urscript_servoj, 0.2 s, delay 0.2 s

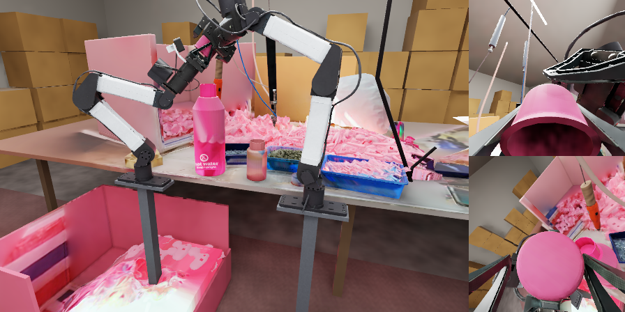R joints 86 85 111 -41 32 50, 118 85 498, 59 78 -22, 51 -56 -65, 98. L joints -60 49 32 65 1 3, 126 82 498, 31 -59 75, -85 -52 -5, 68. Camera -813 -326 447, 90 30 -32, 32 -95 0
servoj([1.5016, 1.4833, 1.9366, -0.7117, 0.5581, 0.8734]) # right
rq_move(0) # right
servoj([-1.0503, 0.8599, 0.5651, 1.1391, 0.0162, 0.0566]) # left
rq_move(78) # left

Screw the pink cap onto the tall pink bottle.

servoj([1.4916, 1.4806, 1.9380, -0.7050, 0.5638, 0.8748]) # right
rq_move(11) # right
servoj([-1.0490, 0.8599, 0.5651, 1.1373, 0.0162, 0.0565]) # left
rq_move(184) # left
